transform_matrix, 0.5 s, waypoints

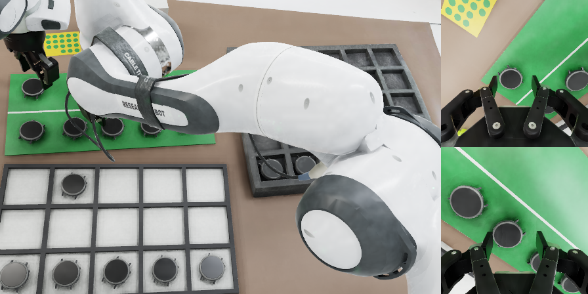R 561 74 47, 2 1 -100, 73 -69 1, 60. L 640 232 51, 2 0 -100, -68 -73 -1, 60. Camera 3 -1 858, 51 -15 -85, -4 -99 15
right matrix: 0.687 0.726 0.024 0.561 0.726 -0.688 0.007 0.074 0.021 0.012 -1.000 0.047; gripper: 0.060
left matrix: 0.730 -0.683 0.018 0.640 -0.683 -0.730 -0.004 0.232 0.016 -0.009 -1.000 0.051; gripper: 0.060

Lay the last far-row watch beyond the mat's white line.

right matrix: 0.685 0.728 -0.001 0.531 0.728 -0.685 -0.002 -0.019 -0.002 0.000 -1.000 0.095; gripper: 0.088
left matrix: 0.730 -0.684 0.005 0.551 -0.684 -0.730 0.001 0.206 0.003 -0.004 -1.000 0.096; gripper: 0.061
